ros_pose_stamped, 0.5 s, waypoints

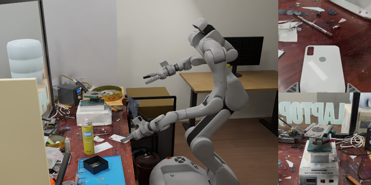R 336 -263 319, 93 -1 -37, 0 -100 2, 119. L 519 86 19, 65 -50 -58, -61 -79 0, 60. Camera 603 1721 949, -10 -93 -34, -99 11 0
right_pose: {position: {x: 0.3363, y: -0.2629, z: 0.3189}, orientation: {x: 0.826, y: 0.007, z: 0.563, w: 0.008}}
right_gripper: {position: 0.1188}
left_pose: {position: {x: 0.5187, y: 0.0860, z: 0.0192}, orientation: {x: 0.841, y: -0.285, z: 0.435, w: 0.149}}
left_gripper: {position: 0.0599}

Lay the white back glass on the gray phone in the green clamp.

right_gripper: {position: 0.1187}
left_pose: {position: {x: 0.5457, y: 0.0192, z: 0.1914}, orientation: {x: 0.852, y: -0.250, z: 0.441, w: 0.130}}
left_gripper: {position: 0.0556}
